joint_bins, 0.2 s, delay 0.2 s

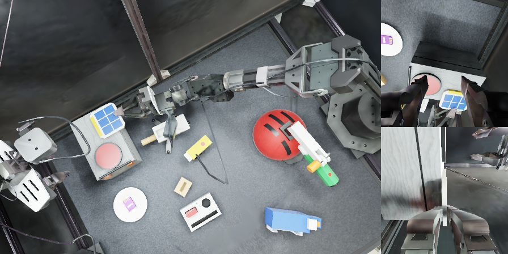R joints -38 49 -13 -43 -43 -55, 357 145 115, 18 98 -3, 1 3 100, 5. L joints 69 -13 22 -11 69 55, 294 312 192, 6 -25 -97, 97 23 0, 44. Camera 131 52 753, 15 -8 -99, -51 -86 0

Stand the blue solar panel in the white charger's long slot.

126 108 154 128 127 121 0 128 128 128 128 128 128 215
